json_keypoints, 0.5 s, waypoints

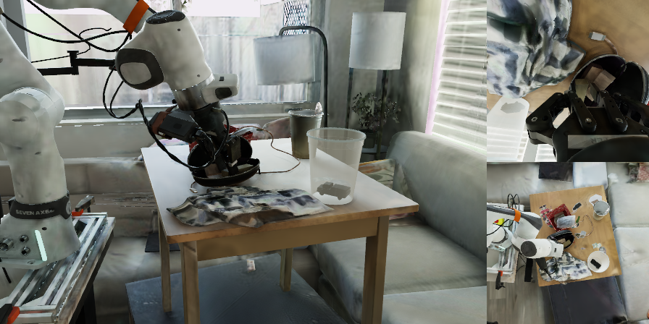R 429 -65 43, 34 23 -91, -59 81 -1, 34. Camera 389 -972 327, 8 95 -29, 100 -8 0
{"arm": {"points": [388.1, -93.1, 152.0, 444.7, -86.9, 42.9, 412.5, -42.9, 42.4]}}

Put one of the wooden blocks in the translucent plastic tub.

{"arm": {"points": [390.7, -93.4, 152.6, 447.6, -86.2, 43.8, 415.3, -42.3, 43.4]}}
